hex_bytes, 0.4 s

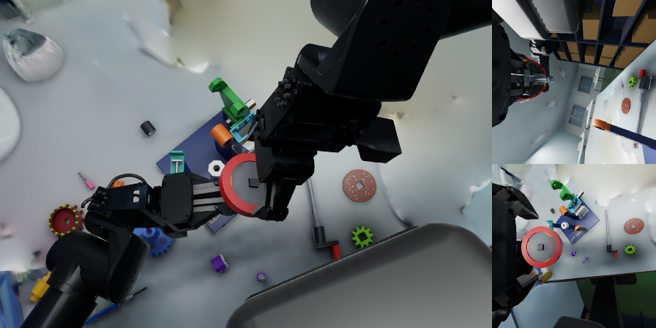R 12 563 123, -34 92 -19, 7 -17 -98, 107. L -7 619 110, 98 -18 9, -5 19 98, 11. Camera 907, 0 97 25, 100 0 0

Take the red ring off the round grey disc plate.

8008038757F57F880200C800800800800800800FFF
